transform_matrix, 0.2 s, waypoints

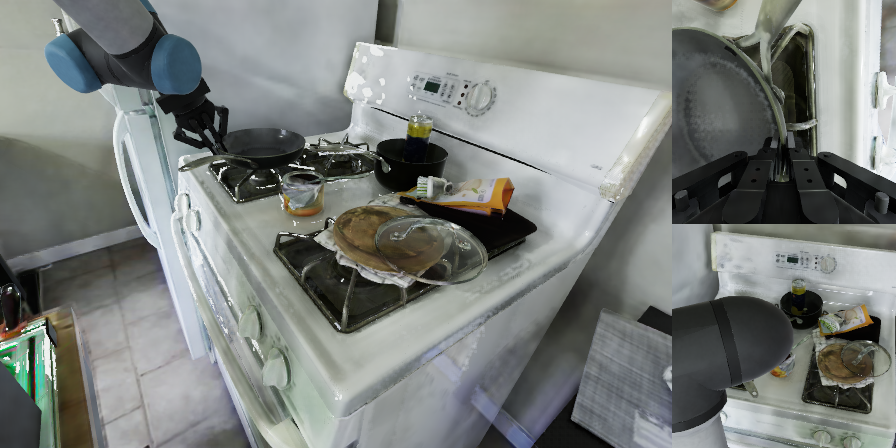R 440 376 79, 39 -5 -92, -92 8 -40, 5. Camera 256 -346 350, 49 68 -54, 83 -55 5
matrix: -0.088 -0.915 0.394 0.440 -0.996 0.075 -0.047 0.376 0.013 -0.396 -0.918 0.079; gripper: 0.005

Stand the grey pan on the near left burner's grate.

matrix: -0.088 -0.917 0.389 0.440 -0.996 0.075 -0.050 0.376 0.017 -0.392 -0.920 0.075; gripper: 0.026
